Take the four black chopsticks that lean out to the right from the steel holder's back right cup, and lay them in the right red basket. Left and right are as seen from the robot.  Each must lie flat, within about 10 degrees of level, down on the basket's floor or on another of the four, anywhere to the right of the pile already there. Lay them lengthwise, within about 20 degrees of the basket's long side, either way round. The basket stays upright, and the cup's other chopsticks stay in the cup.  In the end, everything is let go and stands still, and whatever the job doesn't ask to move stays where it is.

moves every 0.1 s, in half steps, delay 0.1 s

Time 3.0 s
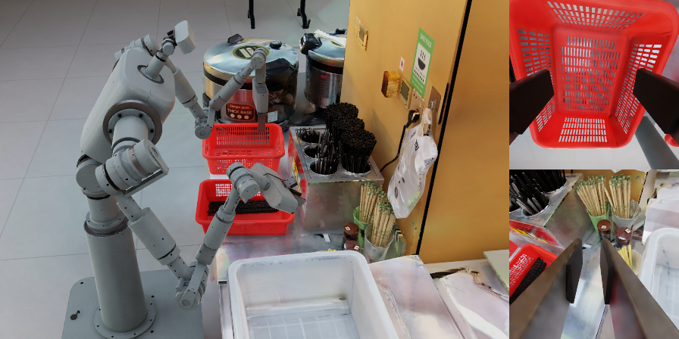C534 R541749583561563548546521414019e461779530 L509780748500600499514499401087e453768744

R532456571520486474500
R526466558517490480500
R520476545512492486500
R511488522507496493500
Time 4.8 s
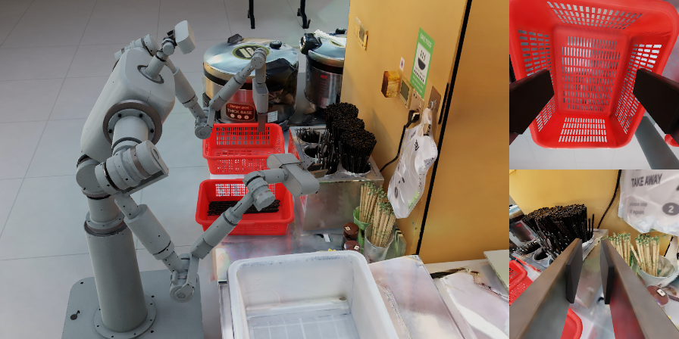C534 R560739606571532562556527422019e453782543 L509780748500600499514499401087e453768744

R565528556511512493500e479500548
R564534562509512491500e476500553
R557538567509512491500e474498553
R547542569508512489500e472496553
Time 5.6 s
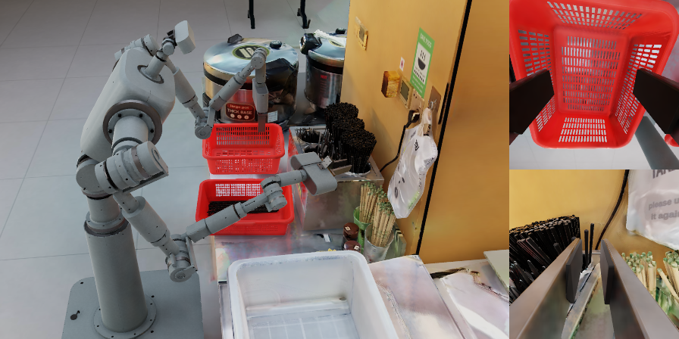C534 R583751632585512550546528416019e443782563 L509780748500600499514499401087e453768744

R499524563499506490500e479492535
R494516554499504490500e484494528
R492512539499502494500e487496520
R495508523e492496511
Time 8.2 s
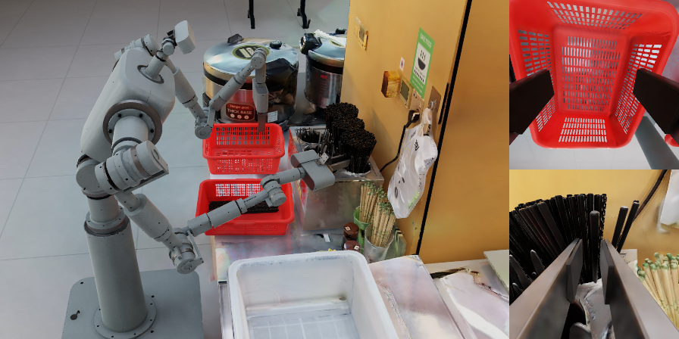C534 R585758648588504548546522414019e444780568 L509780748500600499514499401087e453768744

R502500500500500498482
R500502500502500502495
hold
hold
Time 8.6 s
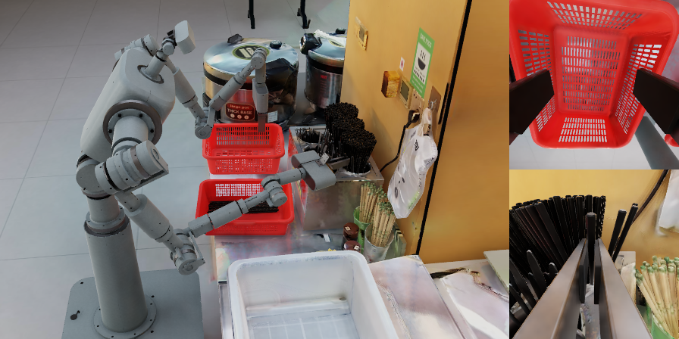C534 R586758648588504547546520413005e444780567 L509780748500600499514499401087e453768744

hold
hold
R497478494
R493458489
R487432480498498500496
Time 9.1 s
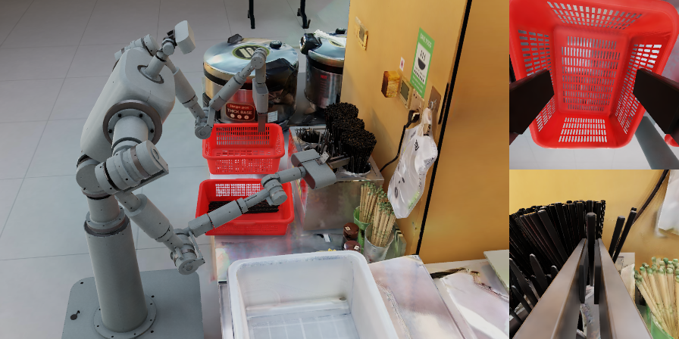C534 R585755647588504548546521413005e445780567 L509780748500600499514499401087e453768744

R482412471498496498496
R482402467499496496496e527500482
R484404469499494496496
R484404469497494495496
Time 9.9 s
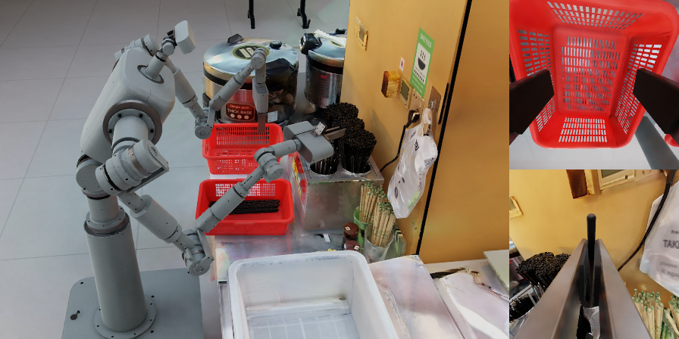C534 R576719635583505555553522418005e456778564 L509780748500600499514499401087e453768744

R450436440503494506496
R448440436503494506496
R447440434505494507496
R452448439503496506496e527484506
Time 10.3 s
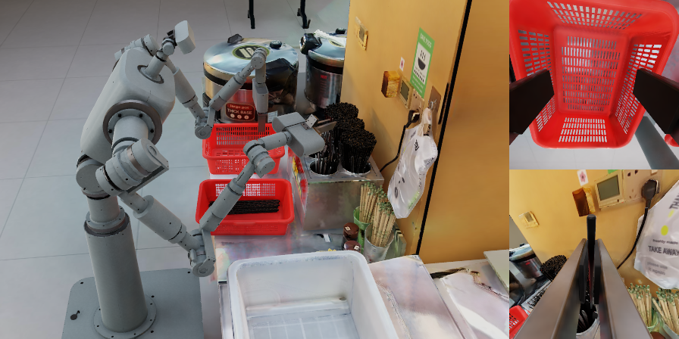C534 R565706622580509560555529422005e462776562 L509780748500600499514499401087e453768744

R455450445503498505496e529482510
R476470470
R495490491
hold
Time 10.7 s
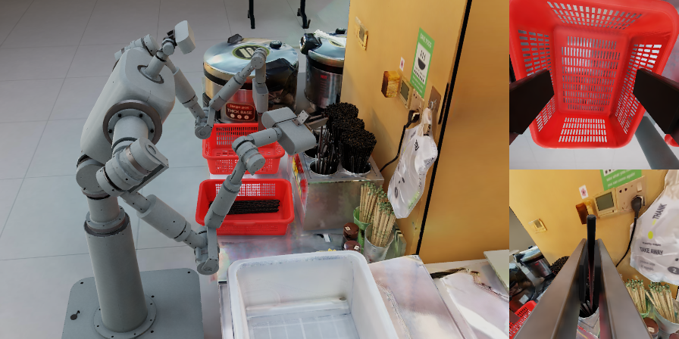C534 R557698613579510561555532423005e467773562 L509780748500600499514499401087e453768744

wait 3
R502526516497498508496e498500502
R502596557495492534496e494500511
R490682602489488563496e487500522
R460750626480488586496e481500532
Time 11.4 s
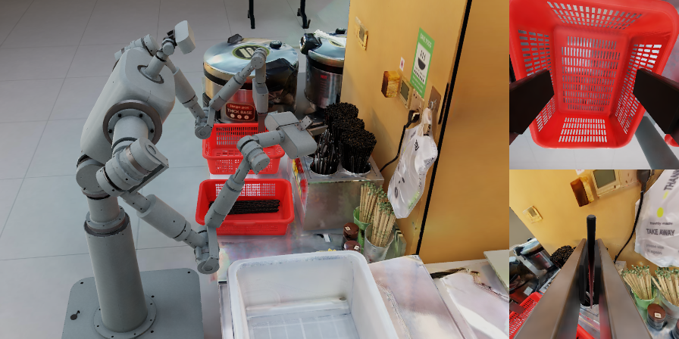C534 R558713621573525563551540424005e466773564 L509780748500600499514499401087e453768744

R414786623470492599496e479500535
R374786595460500597496e477500535
R349758554451506588496e477498535
R348710517447510573496e479498531
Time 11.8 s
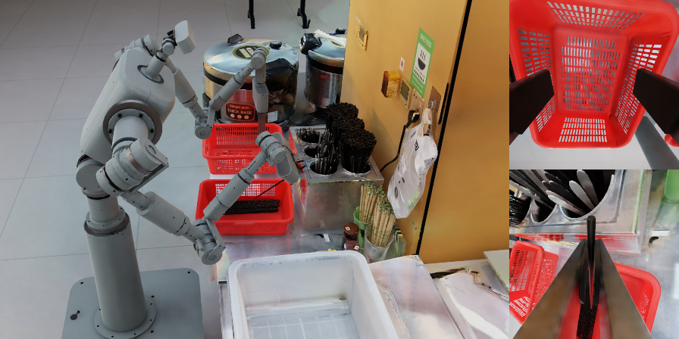C534 R538772642533580550519546413005e462773570 L509780748500600499514499401087e453768744

R376646493454510552496e484496524
R423580489470506528496e490498515
R472528496488502510496e497498506
R496504499
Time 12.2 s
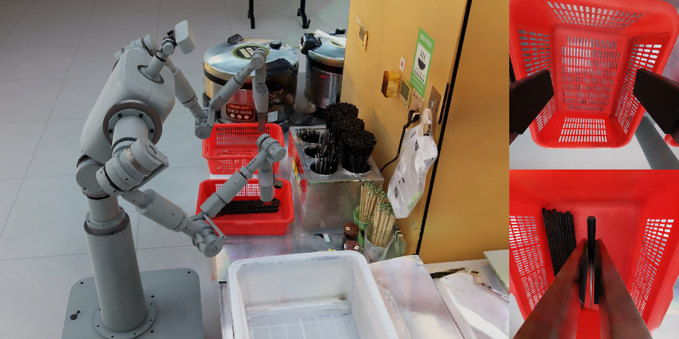C534 R515800642505597523501523403005e459773575 L509780748500600499514499401087e453768744

hold
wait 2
R497510506500500498506
R495520509498500498500
R491526509496500497500
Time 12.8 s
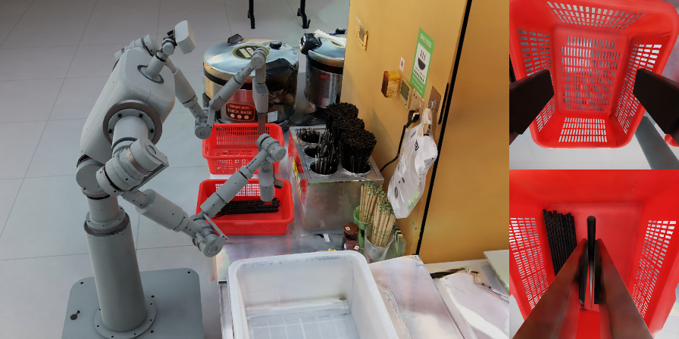C534 R516801643506597523501523403005e459773575 L509780748500600499514499401087e453768744

R493520509
R501520508
R507524507498500498500
R509526505496500497500
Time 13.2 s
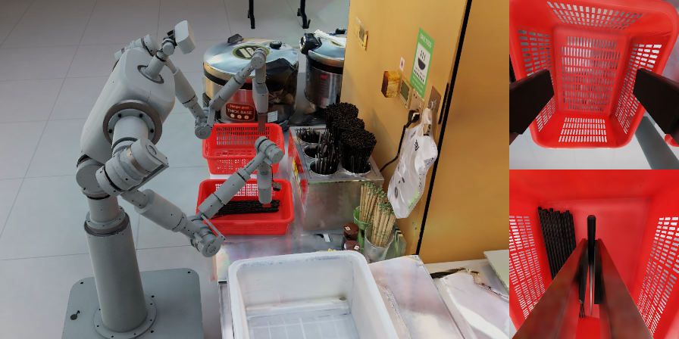C534 R515806645507597522500522402005e457774575 L509780748500600499514499401087e453768744

R507520505
R507520505498500498500
R507522505
R505522505496500497500
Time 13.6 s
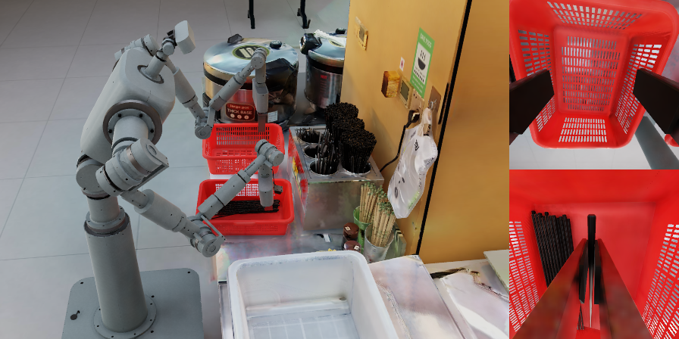C534 R517810646509598520500520402005e456774575 L509780748500600499514499401087e453768744

R505520505
R505518505
R503516505498500498500
R502516502
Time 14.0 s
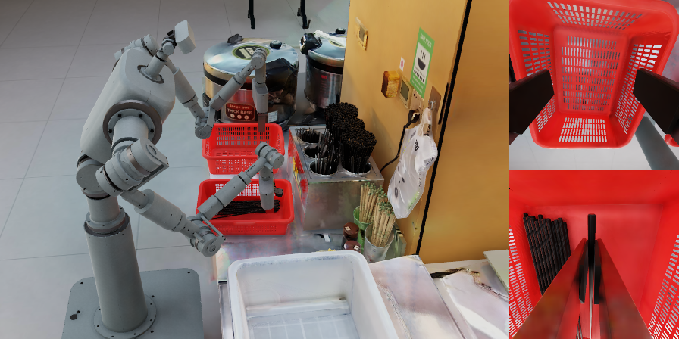C534 R519815647510598519500519402005e456774575 L509780748500600499514499401087e453768744

R502514502
R502512502498500500500
R502512502
R502510502
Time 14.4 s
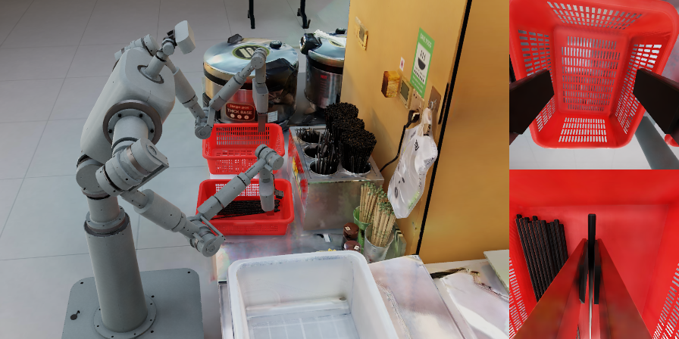C534 R519818647511598517500517402005e456774575 L509780748500600499514499401087e453768744

R502508502e491500509
R502508502498500498500e491500509
R500508502
R500506500
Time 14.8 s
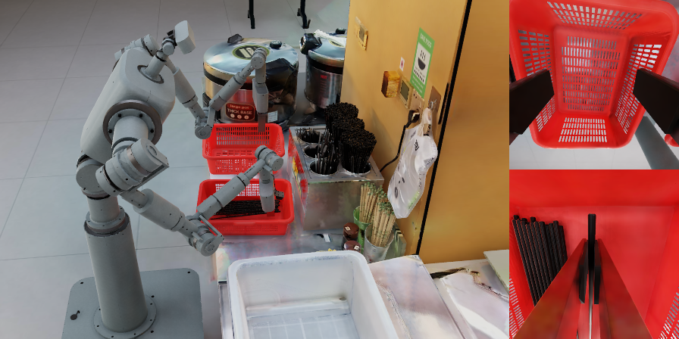C534 R519819648512598517501517401005e454774576 L509780748500600499514499401087e453768744

R500506500
R502506500
R500506502
R500506502
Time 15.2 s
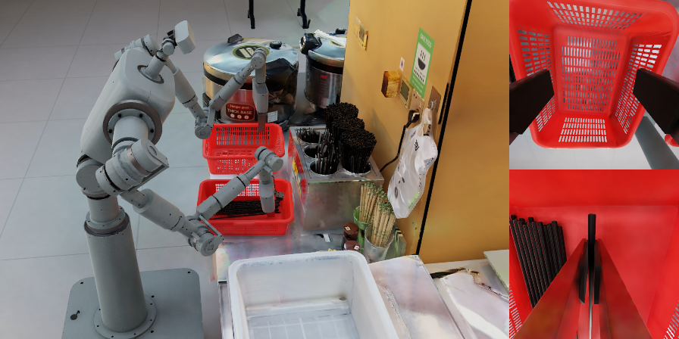C534 R520820648512598517501517401005e454774576 L509780748500600499514499401087e453768744

R500506500498500500500
R500504500
R502504500
R502504502
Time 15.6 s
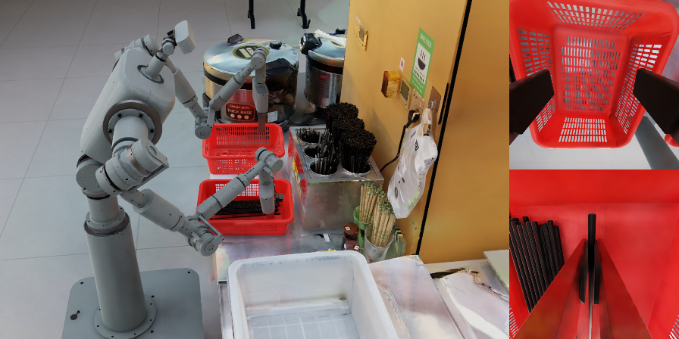C534 R519822648512598516500516401005e454774576 L509780748500600499514499401087e453768744

R500504502
R500504500
R500504500498500498500
R500506500
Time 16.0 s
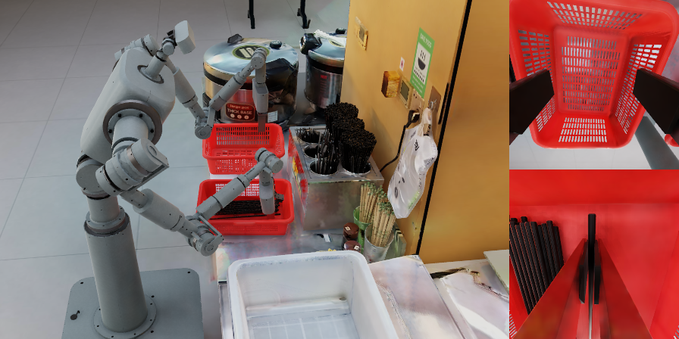C534 R520822648512598515500516401005e454774576 L509780748500600499514499401087e453768744

hold
hold
hold
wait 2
R500500500500500500514
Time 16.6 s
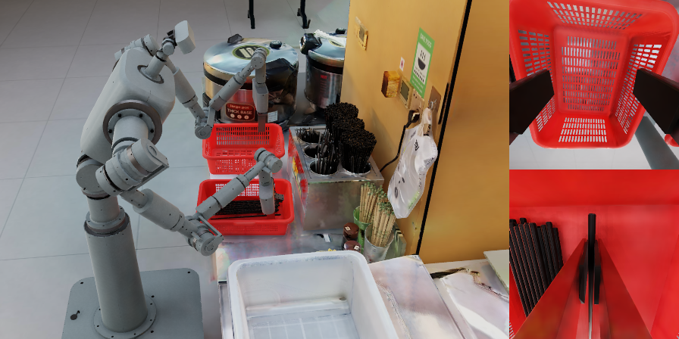C534 R520823648513598515500515401005e454774576 L509780748500600499514499401087e453768744

R500500500500500500513
hold
hold
hold
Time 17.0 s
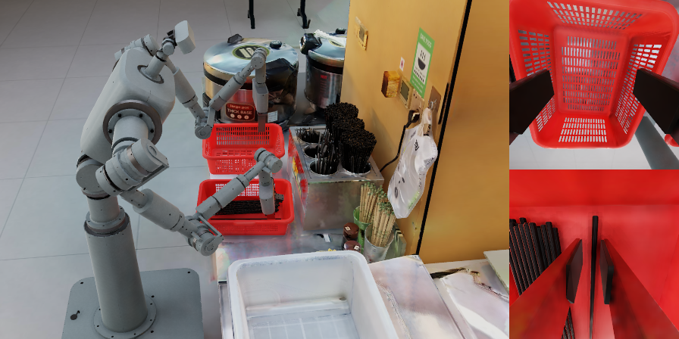C534 R520823648513598515500515401018e454774576 L509780748500600499514499401087e453768744

hold
R497476495
R491452493502500498500
R497454495510498483500
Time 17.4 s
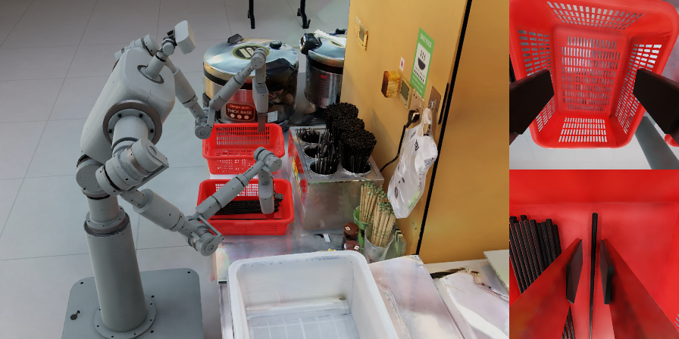C534 R519820648513598515501515401018e453775575 L509780748500600499514499401087e453768744

R499464496516498470500
R495462489517498468500
R494460483514496472500
R500450484514496470500
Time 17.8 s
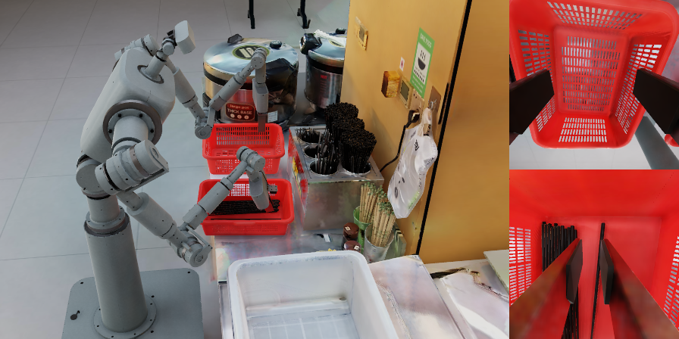C534 R518810647532591527507526404018e445780567 L509780748500600499514499401087e453768744

R503446482517498468500
R509440477517498468500
R516438474516496470500
R528436470516496470500
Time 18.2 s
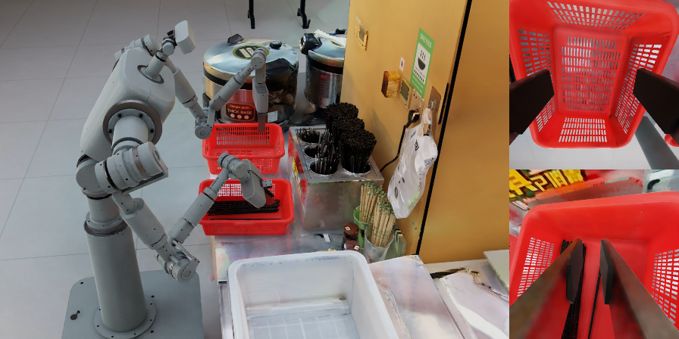C534 R520797644552577538516535408018e437785555 L509780748500600499514499401087e453768744

R537432465516498470500
R550428463514498470500
R562426462514498470500
R570430461514498472500
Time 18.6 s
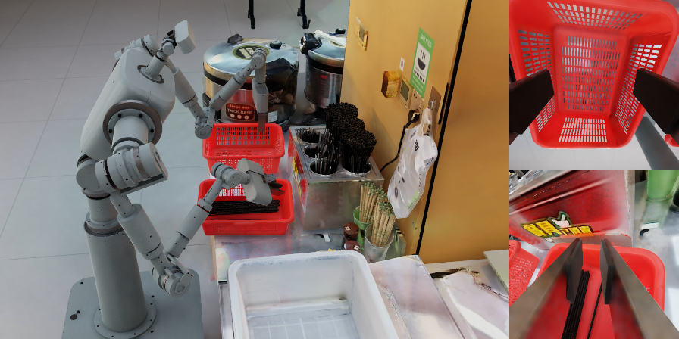C534 R529782637566558548528541413018e436787541 L509780748500600499514499401087e453768744

R574434462514498474500
R578434462514498476500e524494459
R580436465511498477500e525492467
R581438469511500479500
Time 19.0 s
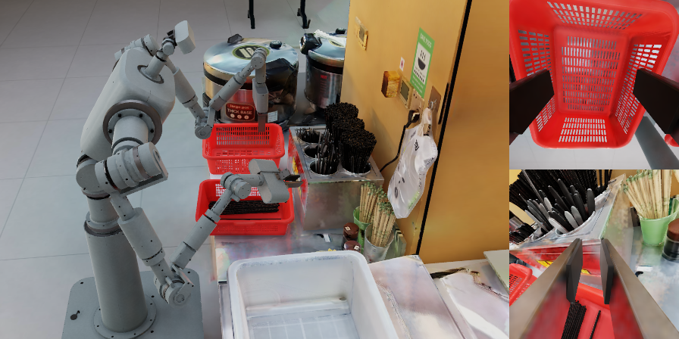C534 R545767631574538555538544419018e441786530 L509780748500600499514499401087e453768744

R583438467511500477500
R568450473508498483500
R551466479506500489500
R528480490503500492500e504498503
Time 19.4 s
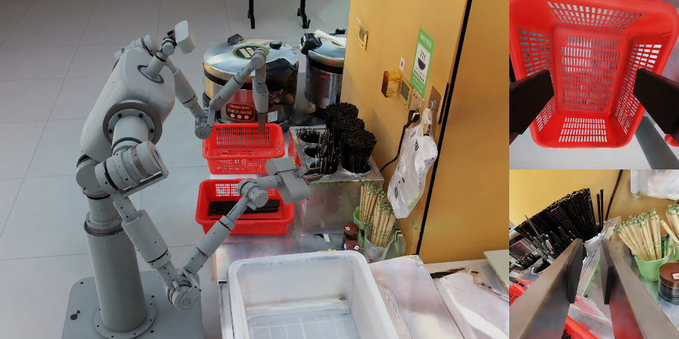C534 R560755625578523558545544422018e449784524 L509780748500600499514499401087e453768744

R506498497e493502509
hold
hold
hold
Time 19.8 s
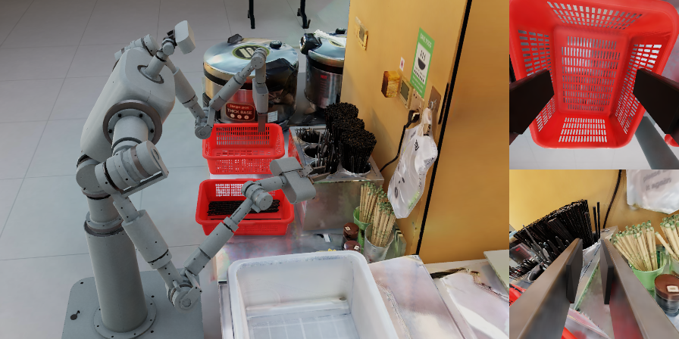C534 R563753623579521558546543422018e450783525 L509780748500600499514499401087e453768744

hold
R516500504500502498500e502502514
R556502518501510490500e507502548
R590508537500516484500e513502583
R594514562497514479500e515498607
R577518582493510477500e513492611
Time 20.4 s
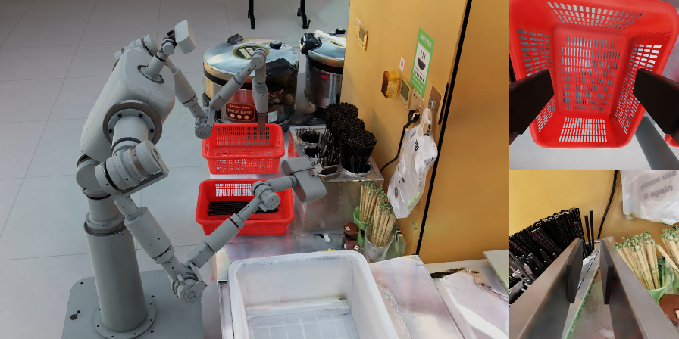C534 R577755628585513551543539419018e451784535 L509780748500600499514499401087e453768744

R551518586493506481500e509488596
R525512564495502489500e505490563
R508504527e502496527
R501500506
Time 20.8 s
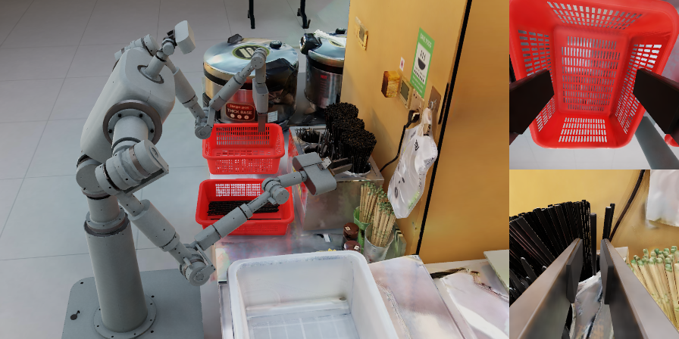C534 R586757643588505548544531416018e453782552 L509780748500600499514499401087e453768744

hold
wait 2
R504502499
R508502497498500500500
R508502497
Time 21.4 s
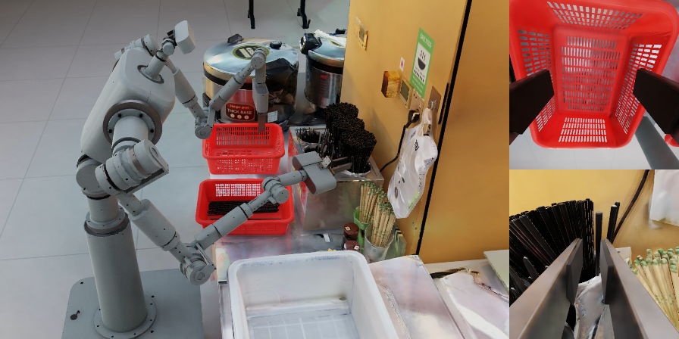C534 R586757643588505548544530416018e453782553 L509780748500600499514499401087e453768744

R506500497
R506502497498500500500e496500512
R506500497e494500513
R507502495
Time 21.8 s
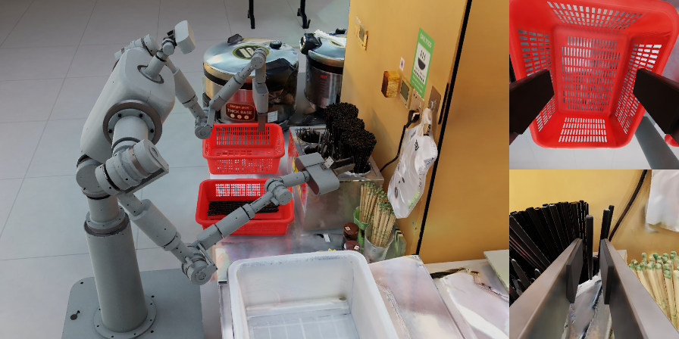C534 R589757642588505547544528415018e454782552 L509780748500600499514499401087e453768744

R504502501
R504500503
R503500505
R504500503
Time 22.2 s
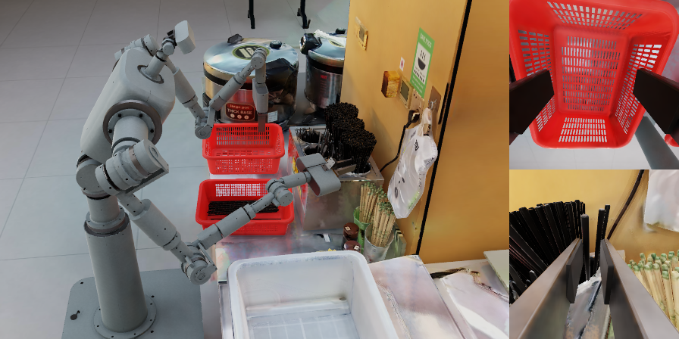C534 R589758642588505547544528415018e454781553 L509780748500600499514499401087e453768744

R504500503
R504500503e494498515
R504500503e494498517
R504502503
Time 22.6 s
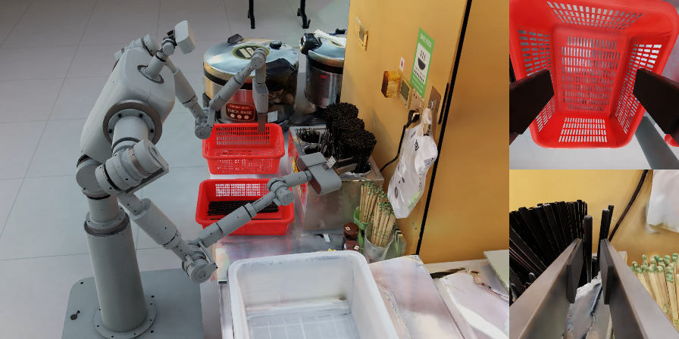C534 R590757643588505548545527415018e454781555 L509780748500600499514499401087e453768744

R504502503
R506500503
hold
R502500500500500500482
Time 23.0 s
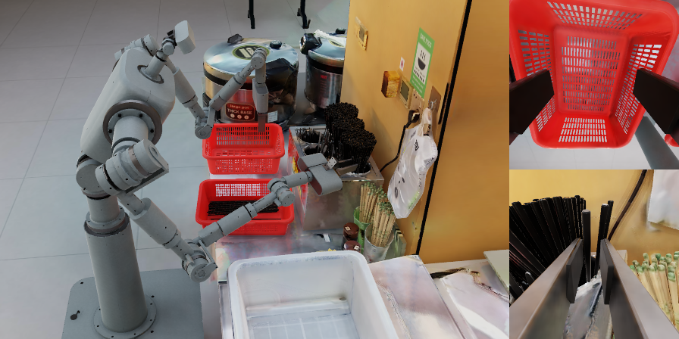C534 R591759643588506547544528415018e454781556 L509780748500600499514499401087e453768744

R502500502500500500482
Re494500511
Re493500509
hold
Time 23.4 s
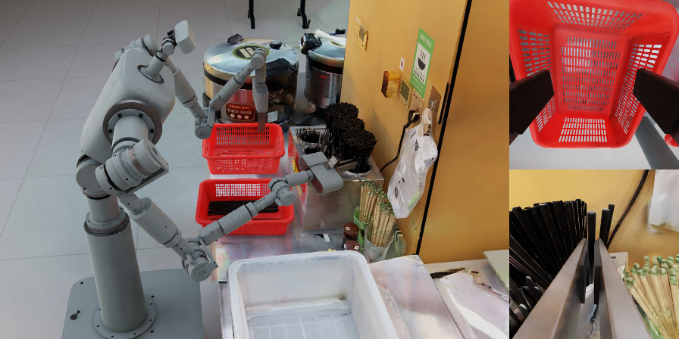C534 R591758643588505547544528415005e454781557 L509780748500600499514499401087e453768744

hold
hold
hold
R497480492
R494460485500500498496
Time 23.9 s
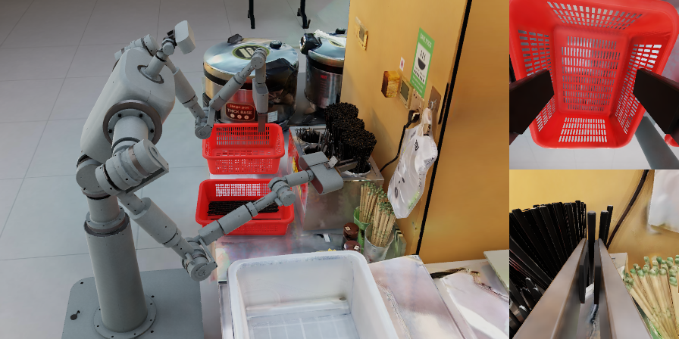C534 R591757643588506547544528415005e454780557 L509780748500600499514499401087e453768744

R491430475499498496496
R486410468499496496496
R487406464499494496496
R487406464499492496496
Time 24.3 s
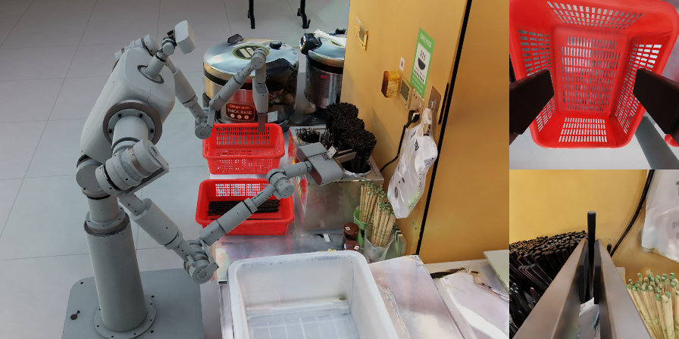C534 R588743638587504550547528416005e457780554 L509780748500600499514499401087e453768744

R489402464499490496496e535488483
R489402464499490496496e533486493
R475408462504490501496
R461416462505490505496
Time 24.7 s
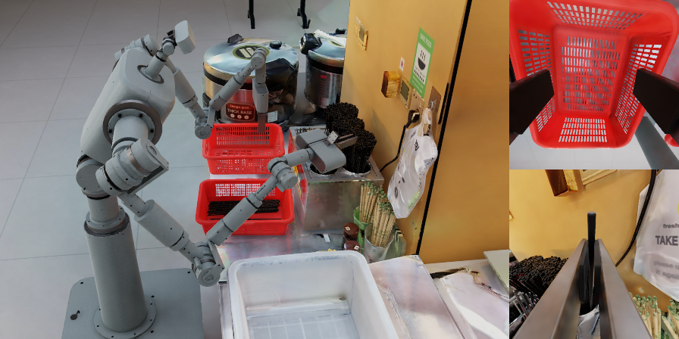C534 R585723631583503556553526420005e465778549 L509780748500600499514499401087e453768744

R445426458505492507496e508492517
R433432460505494509496e497496534
R426440463507494511496
R429440460505494509496
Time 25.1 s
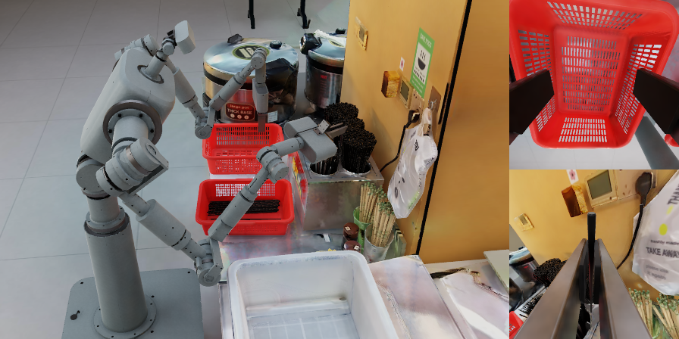C534 R573709622579508561556532423005e468776550 L509780748500600499514499401087e453768744

R432444464505494507496
R440452469505496505496e509486536
R468474481e499492536
R490488497
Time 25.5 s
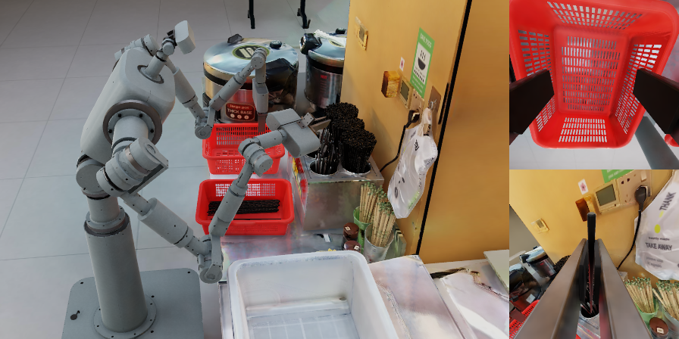C534 R559699615576510564557538427005e471773553 L509780748500600499514499401087e453768744

hold
hold
R502526514499496510496e502500502
R500598555493492533496e496500512
R489684595485488561496e489502523
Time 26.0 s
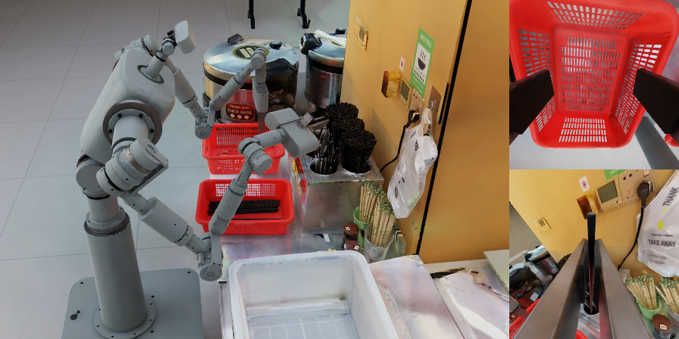C534 R559704618574516565555541427005e470773555 L509780748500600499514499401087e453768744

R455754617476488583496e485502532
R412790609464494596496e483502536
R371790581452498594496e483500538
R353758538448504584496e481500534
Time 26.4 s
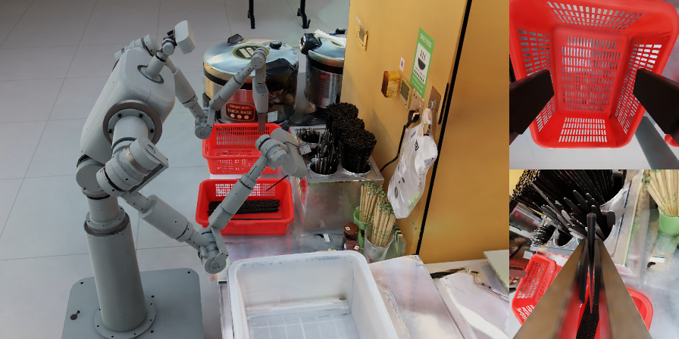C534 R546760639543569558527552419005e468774561 L509780748500600499514499401087e453768744

R352712503446510571496e482500530
R383648482453510550496e489500523
R428580482470504528496e492500513
R473528494489502509496e497500506
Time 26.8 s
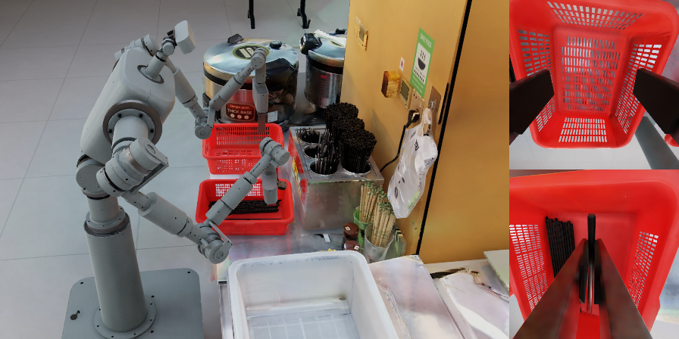C534 R518800639506597526502525403005e464774566 L509780748500600499514499401087e453768744

R496504501
hold
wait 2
R497510506500500500506
R494520511498500500500
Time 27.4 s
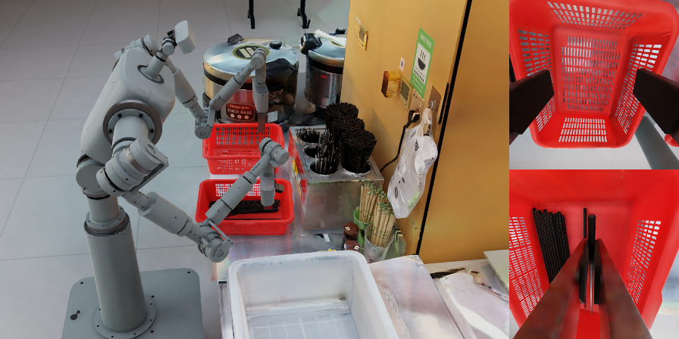C534 R517802639504597523501523403005e464774567 L509780748500600499514499401087e453768744

R492524513496498497500
R493518509e477504519
R501518508496500497500e477502523
R505522509494502497500
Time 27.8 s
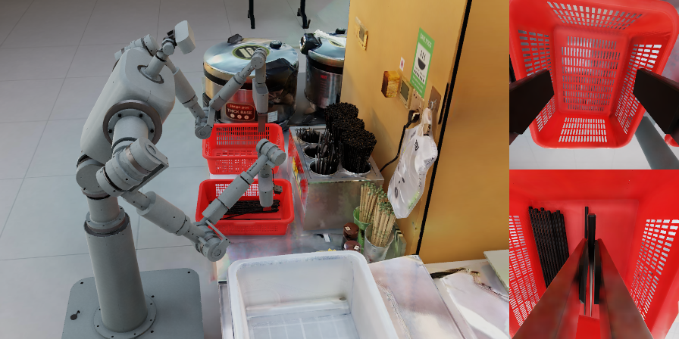C534 R516806641506598521501521402005e461774569 L509780748500600499514499401087e453768744

R507524509
R505518507
R505518505496500497500
R505520505494500497500e488498516
